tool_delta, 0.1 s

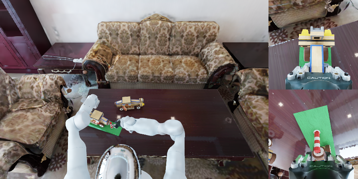R -223 1134 676, -58 70 42, -58 1 -82, 33. L -485 1138 785, -37 92 14, 35 0 94, 31. Camera 1262, -2 71 70, 100 3 0

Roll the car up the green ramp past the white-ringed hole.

R496500492500500500502 L498500499500500500495
